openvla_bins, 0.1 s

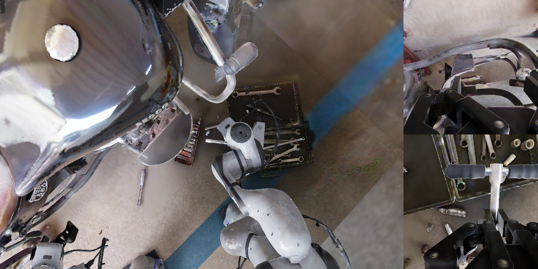R 145 40 1283, 6 13 99, -11 99 -13, 15. L -488 326 998, -25 -32 91, -86 51 -6, 89. Camera 1399, 1 -10 -100

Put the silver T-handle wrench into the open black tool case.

136 121 131 128 128 129 1 128 128 128 128 128 128 254
